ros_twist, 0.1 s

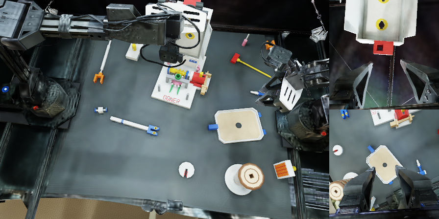R 6 -240 201, 10 47 -88, 89 -44 -14, 40. L 197 5 333, 83 -24 -51, 20 97 -12, 56. Camera -305 21 802, 38 2 -93, 9 -100 1

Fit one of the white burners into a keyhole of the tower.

right_twist: {linear: {x: -0.104, y: -0.046, z: -0.047}, angular: {x: -0.24, y: 0.52, z: -0.39}}
right_gripper: {position: 0.041}
left_twist: {linear: {x: -0.058, y: 0.046, z: 0.018}, angular: {x: -0.57, y: 0.33, z: 0.17}}
left_gripper: {position: 0.057}
